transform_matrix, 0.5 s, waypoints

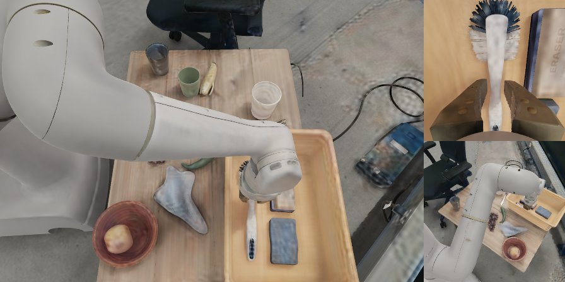R 674 -212 44, 0 0 -100, 99 -12 0, 40. Camera 549 -411 784, 3 45 -89, 100 -6 1
matrix: 0.121 0.993 -0.005 0.674 0.993 -0.121 -0.001 -0.212 -0.002 -0.005 -1.000 0.044; gripper: 0.040

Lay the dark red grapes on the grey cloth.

matrix: 0.173 0.985 -0.002 0.668 0.985 -0.173 0.000 -0.204 0.000 -0.002 -1.000 0.154; gripper: 0.041
